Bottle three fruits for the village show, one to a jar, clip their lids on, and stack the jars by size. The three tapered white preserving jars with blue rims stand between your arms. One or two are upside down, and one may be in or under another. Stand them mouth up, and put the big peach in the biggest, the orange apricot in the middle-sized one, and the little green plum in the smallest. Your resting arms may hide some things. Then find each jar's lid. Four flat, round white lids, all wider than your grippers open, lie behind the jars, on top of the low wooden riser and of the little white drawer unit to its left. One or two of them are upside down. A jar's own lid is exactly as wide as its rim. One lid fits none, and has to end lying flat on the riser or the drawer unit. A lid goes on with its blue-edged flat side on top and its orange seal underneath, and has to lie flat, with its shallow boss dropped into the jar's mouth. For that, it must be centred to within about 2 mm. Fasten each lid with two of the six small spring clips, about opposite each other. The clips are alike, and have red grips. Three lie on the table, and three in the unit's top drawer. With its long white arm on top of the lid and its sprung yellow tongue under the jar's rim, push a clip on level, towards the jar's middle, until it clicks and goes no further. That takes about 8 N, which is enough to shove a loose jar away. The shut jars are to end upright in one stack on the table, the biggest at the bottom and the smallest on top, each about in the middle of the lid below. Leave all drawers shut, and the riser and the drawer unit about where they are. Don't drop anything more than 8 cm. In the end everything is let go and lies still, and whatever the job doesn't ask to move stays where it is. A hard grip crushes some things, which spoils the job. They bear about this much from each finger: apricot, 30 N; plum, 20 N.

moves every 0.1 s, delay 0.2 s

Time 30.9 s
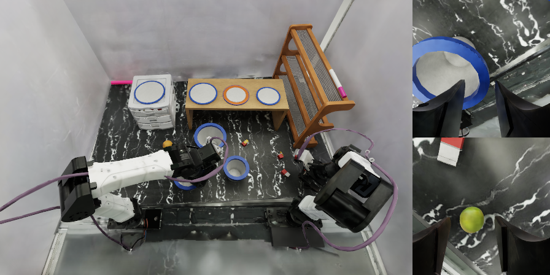C560 R598710318466591524554498584057 L487687312519594528582500443036

R498501501500500501495 L464492544497530494525
R499500501500500500494 L460502550497534493500
R499500501500500500494 L461512553501534491500
R499500500500500500495 L466516556506533488500
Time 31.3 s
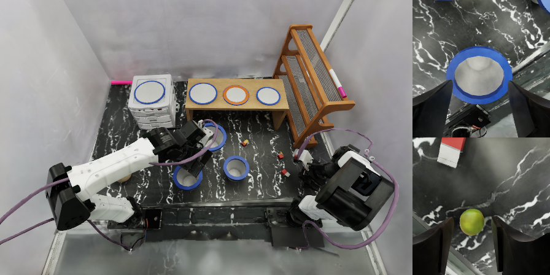C560 R598711318465591523554499584049 L479678324528592527576496435070

R499500500500500500494 L471522560514532486500
R500500500500500500494 L475526565520531485500
R500499500500500500494 L473533560520526485500
R500499500500500500494 L470535555518522486500
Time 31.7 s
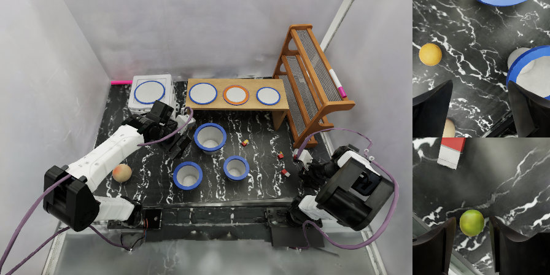C560 R597711318465591523554499584042 L463683343539588526563495423070

R500499500500500500494 L476530542513517488500
R500499500500500500494 L484523531509513489500
R497492497499500502494 L499511518506512491500
R494486494498500503494 L507505509504510492500
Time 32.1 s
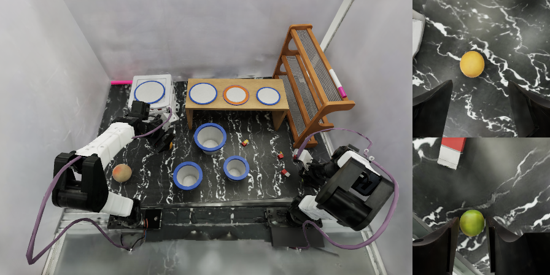C560 R597711318465591523554499584034 L449694358547582532555501417070

R485471492496496504494 L510502503502509493500
R479457493497492504495 L510501501501507493500
R466449499498483502495 L509502500500506493500
R453449500498476501507 L509503499499505493500
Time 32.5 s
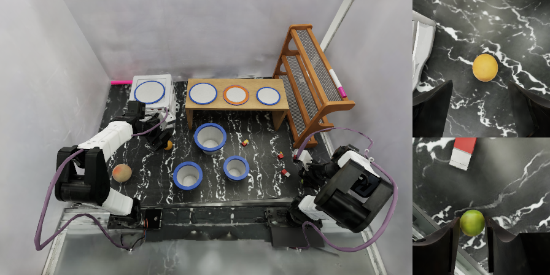C560 R595708316463591520553502585031 L447695361551579533551504414070

R441453500497470502500 L508503499499504494500
R439454500497469502500 L506502499499503496500
R439455504498468501500 L505500499500502497500
R439456509501467500500 L502499499
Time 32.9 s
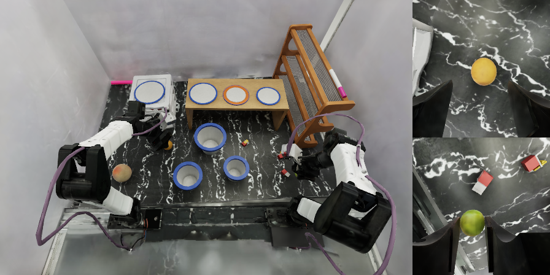C560 R582694319460591511526500597031 L449696361555578532548502412070

R436465510501465501500
R435476509500465501500
R433491507498462500500
R431498507499460500500
